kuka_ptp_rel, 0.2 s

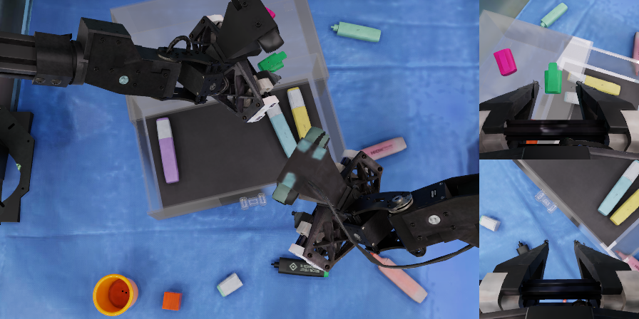R joints 18 5 29 -29 42 69, -69 -70 115, 22 42 -88, 87 -50 -2, 31. L joints 10 10 25 53 20 -67, 137 -11 126, 39 -59 -71, -85 -53 -2, 47. Camera -166 1 782, 23 3 -97, 1 -100 -3

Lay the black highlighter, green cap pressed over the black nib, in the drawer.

R: PTP_REL {A1 2.50, A2 1.00, A3 2.35, A4 -0.22, A5 -5.11, A6 -3.85}
R: GRIP(38.4)
L: PTP_REL {A1 0.02, A2 0.09, A3 -0.15, A4 -0.08, A5 0.05, A6 0.07}
L: GRIP(48.2)
